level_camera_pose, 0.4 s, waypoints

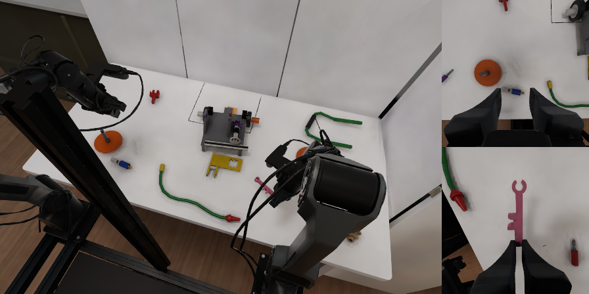R 167 733 339, -26 96 1, 64 17 75, 9. L -320 575 530, 11 94 31, 95 -1 -31, 39. Camera 799, 0 82 57, 100 0 0
R542683335474596501564517575009 L420644382511594531595499469039

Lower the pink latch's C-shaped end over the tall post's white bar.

R524679339454589501558528577000 L433644376524594525595483474037
